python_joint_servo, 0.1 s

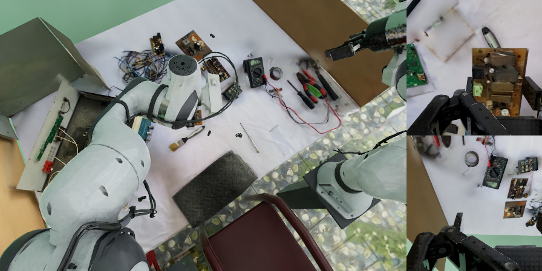R joints -5 -63 -5 -160 -2 127 -10, 352 -433 406, 49 -1 -87, -2 100 -2, 88. L joints -1 27 -41 -110 23 129 -120, 485 -6 147, 0 0 -100, -90 44 0, 61. Camera 177 127 972, 26 -16 -95, -53 -85 0
right.servo_j([-0.079, -1.096, -0.079, -2.793, -0.030, 2.211, -0.178])
right.gripper.move(0.088)
left.servo_j([-0.026, 0.477, -0.713, -1.915, 0.409, 2.258, -2.100])
left.gripper.move(0.061)

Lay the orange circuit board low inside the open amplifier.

left.servo_j([0.064, 0.429, -0.717, -1.873, 0.344, 2.183, -1.955])
left.gripper.move(0.021)
